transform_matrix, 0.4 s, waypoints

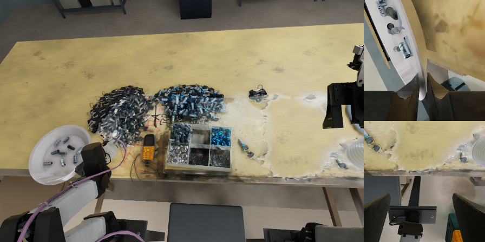R 274 -353 303, 43 1 -90, 2 -100 1, 87. L 211 487 60, 43 73 -53, -27 -46 -85, 9. Camera -1 -2 772, 51 12 -85, 6 -99 -10
right matrix: 0.903 0.024 0.429 0.274 0.024 -1.000 0.005 -0.353 0.429 0.006 -0.903 0.303; gripper: 0.087
left matrix: 0.862 -0.269 0.429 0.211 -0.506 -0.462 0.728 0.487 0.002 -0.845 -0.534 0.060; gripper: 0.009

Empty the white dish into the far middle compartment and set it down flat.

left matrix: 0.866 -0.265 0.425 0.211 -0.500 -0.455 0.736 0.488 -0.001 -0.850 -0.527 0.062; gripper: 0.000
